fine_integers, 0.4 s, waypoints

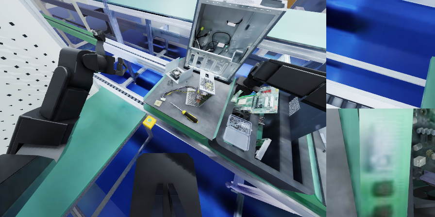R 566 -425 59, 3 -6 -100, -62 -78 3, 25. L 613 242 212, 74 -20 -64, -27 -96 0, 93. Base. Camera 218 24 485, 51 -1 -86, 0 -100 0
56572,-42452,5908,29245,-10164,741,2476,61254,24225,21166,27192,-3717,12801,9282,0,0,0

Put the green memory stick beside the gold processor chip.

58749,-36344,17732,31841,-7137,3469,767,61256,24230,21165,27202,-3714,12771,9408,0,0,-1
